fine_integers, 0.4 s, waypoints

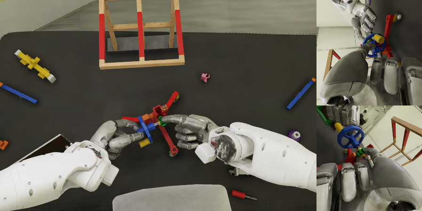R 427 23 123, 10 99 7, -15 -6 99, 26, tips -49 -74 197, -46 -108 197, -28 -73 100, -8 -77 94, 10 -85 84. L 389 91 124, 16 -88 -45, 53 47 -71, 15, tips -45 82 191, -47 108 191, -28 77 99, -7 79 94, 11 85 83. Camera 170 35 1015, 32 1 -95, 2 -100 0
42702,2287,12347,-448,20293,21639,2642,-4865,-7351,19655,-4636,-10782,19729,-2822,-7319,9958,-825,-7713,9401,1013,-8458,8400,38947,9147,12424,5521,23023,-13235,1479,-4504,8202,19051,-4695,10816,19140,-2815,7662,9904,-743,7903,9384,1114,8545,8338

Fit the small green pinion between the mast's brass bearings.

42694,2292,12348,-449,20292,21642,2490,-4868,-7345,19657,-4639,-10788,19731,-2828,-7329,9947,-825,-7713,9400,1012,-8458,8399,39237,8599,12618,5604,22938,-13266,0,-4509,8193,19056,-4663,10730,19107,-2813,7658,9908,-747,7908,9378,1114,8545,8338
